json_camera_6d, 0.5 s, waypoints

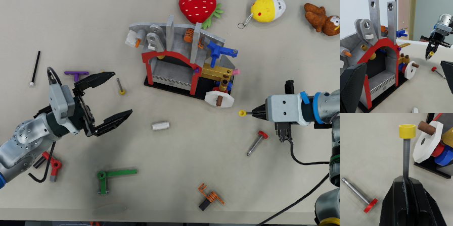R 191 0 624, -66 7 74, -5 -100 5, 5. L -97 -36 532, 89 -45 7, 45 83 -33, 81. Camera 663, 0 -36 -93
{"right": {"position": [0.191, 0.000, 0.624], "rotation": [-0.746, 0.005, -0.666, -0.053, -0.997, 0.052], "gripper": 0.005}, "left": {"position": [-0.097, -0.036, 0.532], "rotation": [-0.092, -0.323, -0.942, 0.448, 0.831, -0.329], "gripper": 0.081}}

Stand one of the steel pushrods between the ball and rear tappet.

{"right": {"position": [0.175, -0.056, 0.622], "rotation": [-0.484, -0.367, -0.795, 0.421, -0.894, 0.156], "gripper": 0.000}, "left": {"position": [-0.097, -0.036, 0.532], "rotation": [-0.091, -0.324, -0.942, 0.449, 0.831, -0.329], "gripper": 0.082}}
